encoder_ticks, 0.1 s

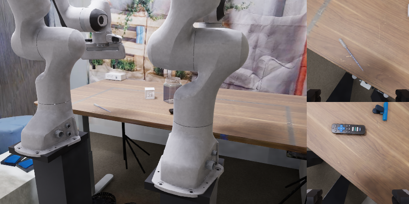R joints 9 -21 -2 -156 -1 135 15, 380 -199 255, 1 1 -100, 62 -79 0, 78. L joints 6 -25 -4 -166 -1 143 20, 343 270 220, 4 2 -100, 48 -88 0, 78. Camera -679 -429 417, 88 39 -29, 40 -92 0
2155,1806,2025,275,2042,3584,2216,78,2122,1759,2001,160,2035,3676,2273,78

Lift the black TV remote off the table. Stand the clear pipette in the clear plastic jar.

2220,2001,1998,369,2033,3674,1868,78,2256,1962,1885,150,2164,3904,1905,78
